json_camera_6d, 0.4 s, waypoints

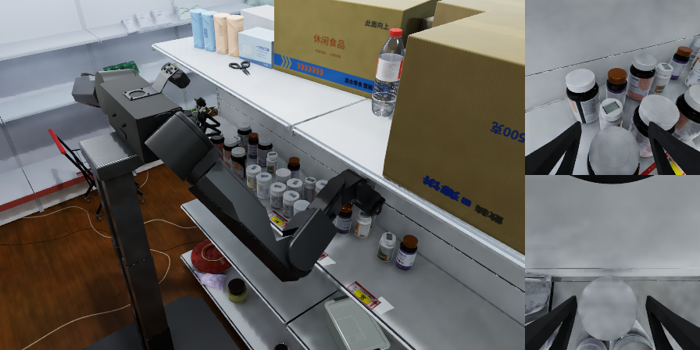R 340 97 1254, 49 45 74, 58 47 -67, 69. L -179 -185 1573, 94 20 27, 13 55 -83, 66. Camera 870, 0 -83 -56
{"right": {"position": [0.340, 0.097, 1.254], "rotation": [0.647, -0.762, 0.029, 0.580, 0.467, -0.667], "gripper": 0.069}, "left": {"position": [-0.179, -0.185, 1.573], "rotation": [0.314, -0.814, -0.489, 0.125, 0.546, -0.828], "gripper": 0.066}}

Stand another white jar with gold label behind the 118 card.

{"right": {"position": [0.339, 0.099, 1.255], "rotation": [0.643, -0.765, 0.036, 0.583, 0.458, -0.671], "gripper": 0.030}, "left": {"position": [-0.114, -0.197, 1.557], "rotation": [0.515, -0.738, -0.436, 0.095, 0.555, -0.827], "gripper": 0.066}}
